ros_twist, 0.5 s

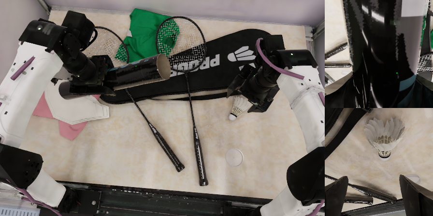R 377 -235 102, 4 0 -100, -52 -85 -3, 78. L 369 190 176, 0 -13 -99, 100 8 -1, 62. Camera 149 3 776, 25 3 -97, 10 -99 -1

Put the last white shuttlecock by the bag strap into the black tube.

right_twist: {linear: {x: 0.000, y: -0.021, z: -0.023}, angular: {x: -0.02, y: 0.07, z: 0.05}}
right_gripper: {position: 0.078}
left_twist: {linear: {x: 0.000, y: 0.000, z: 0.000}, angular: {x: 0.00, y: 0.00, z: 0.00}}
left_gripper: {position: 0.020}
